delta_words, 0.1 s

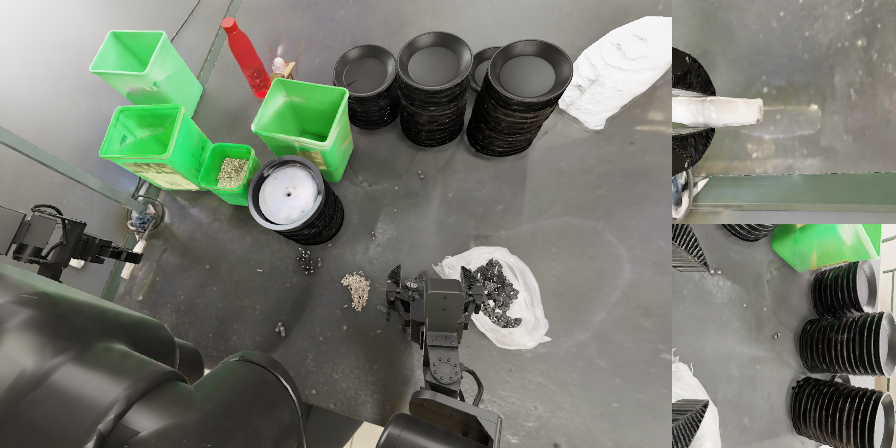R 60 673 146, 5 59 81, 100 1 -6, 105. L -666 766 223, 3 100 9, -94 0 34, 26. Camera 857, -17 93 33, 98 18 0

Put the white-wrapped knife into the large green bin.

L right 1 up 1 away 2 tipaway 0 close 26
